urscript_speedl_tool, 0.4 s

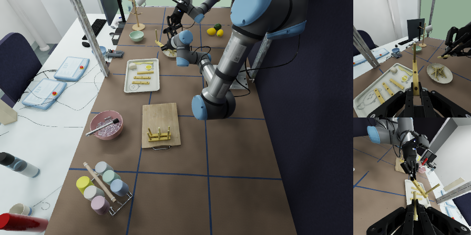R -53 733 1285, -42 56 -71, -86 -50 10, 8. L -90 769 1138, -46 63 63, 81 0 59, 18. Camera 1015, -1 82 57, 100 1 0

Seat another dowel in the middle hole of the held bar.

speedl(in_tool([0.092, 0.045, 0.037, -0.08, 0.48, 0.91]), a=5) # right
rq_move(255) # right
speedl(in_tool([0.000, 0.000, 0.000, 0.00, 0.00, 0.00]), a=5) # left
rq_move(255) # left
